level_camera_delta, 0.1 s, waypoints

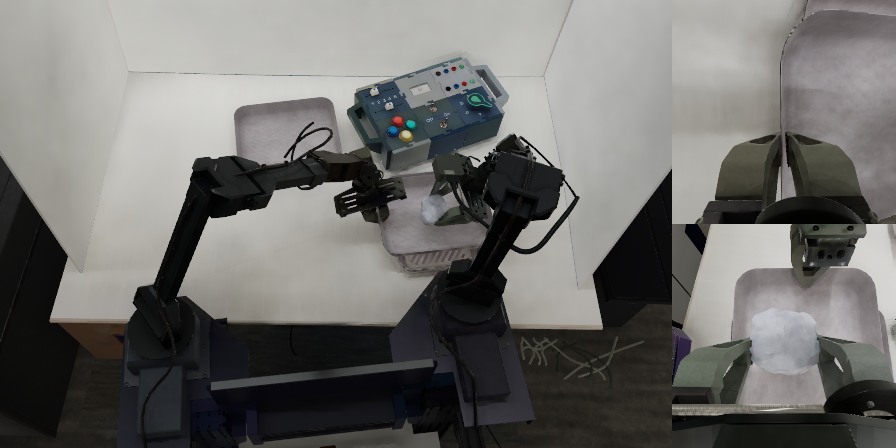R 214 1088 669, -58 81 -7, -12 1 99, 55. L 98 1158 689, 30 95 2, 95 -30 12, 2. Camera 1233, 0 86 50, 100 0 0

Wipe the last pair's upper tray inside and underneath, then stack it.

R554442511500500498475 L421451513501500499498
